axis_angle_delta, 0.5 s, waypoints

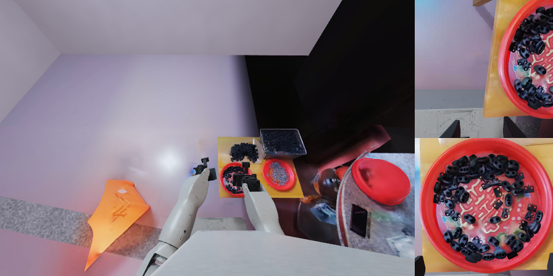R 390 -152 208, 42 0 -91, -2 -100 -1, 89. L 407 41 184, 18 -23 -96, 11 -96 25, 30. Base. Camera 161 59 1106, 49 0 -87, 0 -100 0

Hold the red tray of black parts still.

right position: -0.3 0.0 -0.2; rotation: 0.10 0.69 0.72 0.3; gripper: 8.9
left position: -0.9 -3.5 -5.8; rotation: -0.70 0.61 0.37 10.5; gripper: 2.9
base: 0.0 0.0 0.0
